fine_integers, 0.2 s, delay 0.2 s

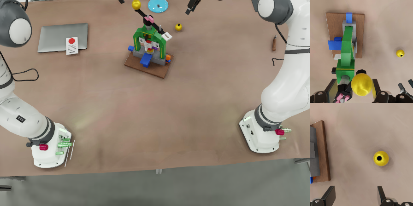R 640 -238 178, -20 38 -90, 75 -53 -39, 68. L 541 110 374, -15 -45 -88, 92 -39 4, 57. Camera -315 14 1057, 41 -2 -91, -6 -100 -1
64035,-23759,17801,-24220,-11975,179,6787,54118,11030,37404,23253,15311,-5573,5651

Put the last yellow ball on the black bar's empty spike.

65712,-25458,13534,-19083,-13432,-2850,6733,55472,20975,33758,26063,11806,-5092,5666
